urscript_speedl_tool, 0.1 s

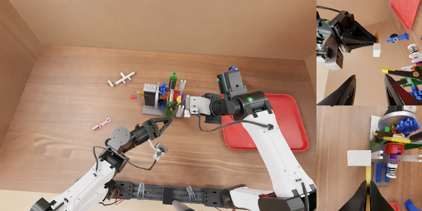R 163 637 254, -41 88 24, 5 -24 97, 6. L 45 627 211, 87 -1 49, -11 97 21, 41. Camera 868, 1 92 40, 100 -2 0

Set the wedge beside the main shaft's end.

speedl(in_tool([0.029, -0.005, 0.000, 0.04, 0.02, -0.08]), a=5) # right
rq_move(255) # right
speedl(in_tool([0.008, -0.005, 0.007, -0.01, 0.00, 0.11]), a=5) # left
rq_move(145) # left
